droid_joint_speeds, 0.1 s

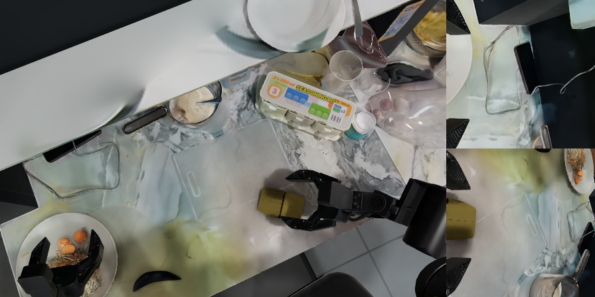R joints 50 -51 -3 -141 -15 28 21, 240 -155 101, 42 58 -70, 82 -57 1, 88. L joints 29 8 24 -129 -1 37 -36, 376 341 109, 79 -19 -58, -25 -97 -2, 103. Camera 215 20 1021, 21 -10 -97, -41 -91 0

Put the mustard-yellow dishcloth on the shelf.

[0.02, 0.07, 0.13, 0.26, 0.06, -0.21, -0.02, 0.11, 0.00, 0.00, 0.00, 0.00, 0.00, 0.00, 0.00, 0.00]
